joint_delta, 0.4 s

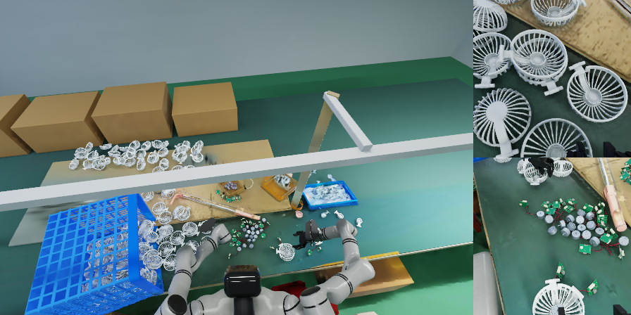R joints 25 76 -103 -43 -77 -79 79, 353 -316 147, 16 56 -82, 96 -28 0, 61. L joints -59 -118 128 45 -24 -72 -96, 439 167 48, 34 27 -90, 65 -76 1, 27. Camera -86 5 1393, 66 -1 -75, -4 -100 -3

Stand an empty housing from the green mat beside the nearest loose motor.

R500500500500500500500501 L479495546450457542493473
